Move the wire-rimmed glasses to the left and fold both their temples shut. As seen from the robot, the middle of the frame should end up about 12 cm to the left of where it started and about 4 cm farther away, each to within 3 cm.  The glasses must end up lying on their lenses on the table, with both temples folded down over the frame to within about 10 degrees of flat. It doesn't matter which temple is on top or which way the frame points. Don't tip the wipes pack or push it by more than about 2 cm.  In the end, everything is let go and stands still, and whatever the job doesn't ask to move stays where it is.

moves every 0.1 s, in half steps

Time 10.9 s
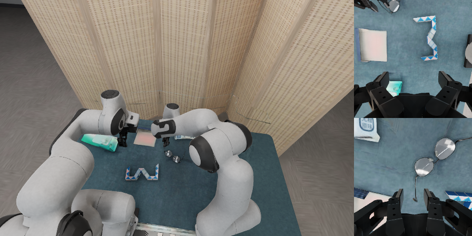C551 R482754399484598488518491402036e536622322 L436701373501600500492500400085e425616255

R494504505
R498502502
hold
hold
hold
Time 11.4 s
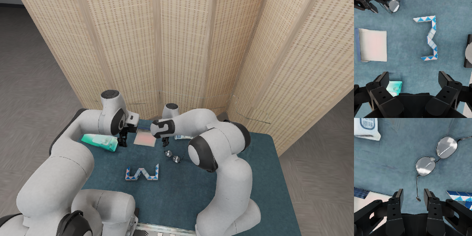C551 R482755399485598488518491402036e535623323 L436701373501600500492500400085e425616255

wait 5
R481496496500498500500
R461496492500496498500
R437496495491480493500
R421496498484464486500
R438500523478450480500
R459508549476444478500
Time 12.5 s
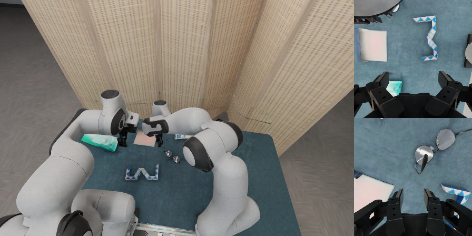C551 R473752397493598481531484406036e531625325 L436701373501600500492500400085e425616255

R500516558480458486500
R533520559487474493500
R550520531494486499500
R554510500496492500500
R550498479496492502500
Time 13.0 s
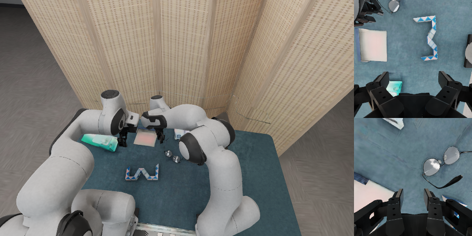C551 R476755404503596473543474414036e529633333 L436701373501600500492500400085e425616255

R546492465498492502500
R547492455498494502500
R551492450500494502500
R553498448500494504500
R555504446502494504500
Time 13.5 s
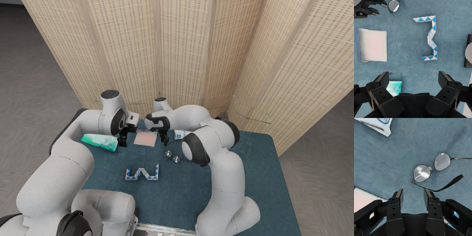C551 R483756399504596472544473414036e531630330 L436701373501600500492500400085e425616255

R553512446502494504500
R551518446500496504500
R547524449500496504500
R545528453500496504500
R542532457500496504500
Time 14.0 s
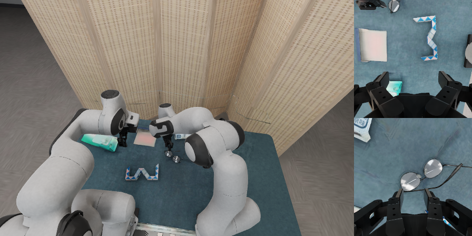C551 R490761392505596472544473414036e533627328 L436701373501600500492500400085e425616255

R538534460500496504500
R531532467503494506500
R527530471503494506500
R522528476500496504500
R518528478
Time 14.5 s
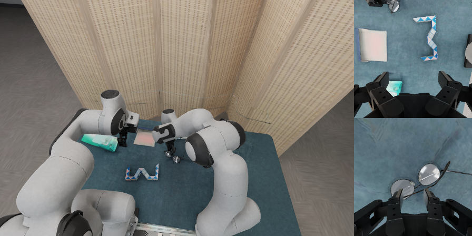C551 R494767388505596472544473414036e534627328 L436701373501600500492500400085e425616255

R514526484500496504500
R513528487500496504500
R511522489500496504500
R509516491500494504500
R503492492503490508500
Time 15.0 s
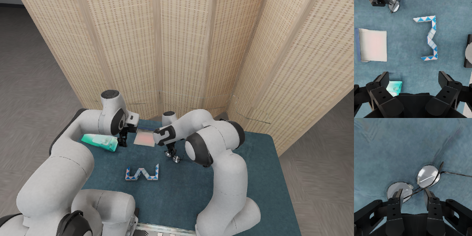C551 R494770387504596472544473414036e534627328 L436701373501600500492500400085e425616255

R499472490505484510500
R497440470512470517500
R496410448517456524500
R513404414522444532500
R532408388524436536500
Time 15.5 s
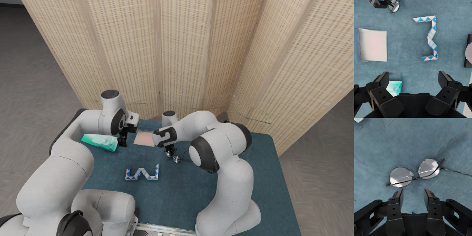C551 R491763385499598478562483423036e536622322 L436701373501600500492500400085e425616255

R569432374528434537500
R598456369530432535500
R626478380529436531500
R641492392531440527500
R640498433529446523500
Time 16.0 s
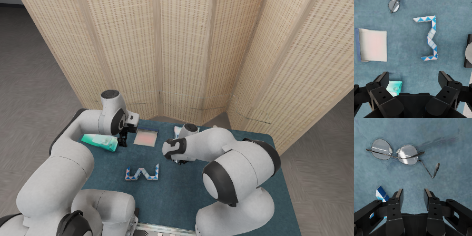C551 R503755365481598489588512455036e543610296 L436701373501600500492500400085e425616255

R635502467526452521500
R607502501520466516500
R577502522513478511500
R542502520509488505500
R517502508504492504500
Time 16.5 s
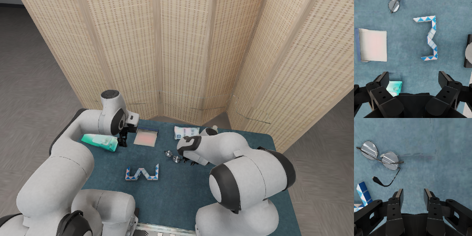C551 R522755364473596496594525477036e548609290 L436701373501600500492500400085e425616255

R502504502
R500504500
R500504500
R500504500
R500504500
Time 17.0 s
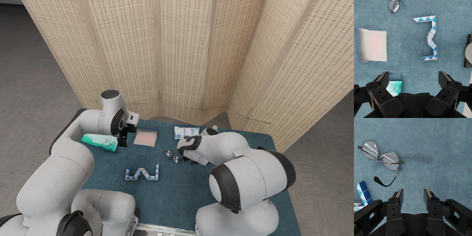C551 R522755364473596496594526479036e548609290 L436701373501600500492500400085e425616255

R502504500
R502504500
R502504500
hold
hold
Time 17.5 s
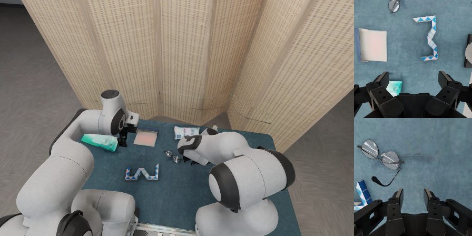C551 R523755364472596496594526479036e548609291 L436701373501600500492500400085e425616255

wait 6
R489496511
R478494522
R469490531
R465490532
R463494532
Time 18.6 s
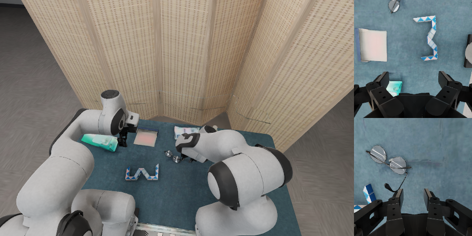C551 R519754368472596497594527480036e547609292 L436701373501600500492500400085e425616255

R463496530
R461500528496502496500
R459504529496502496500
R457508529496500496500
R455514529496500496500
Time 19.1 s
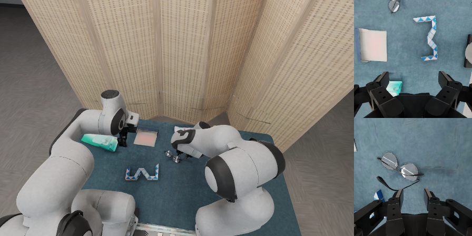C551 R511753375470595497594528479036e545611299 L436701373501600500492500400085e425616255

R457520529495500494500
R459526531497500494500
R461532530
R463536528
R467540526
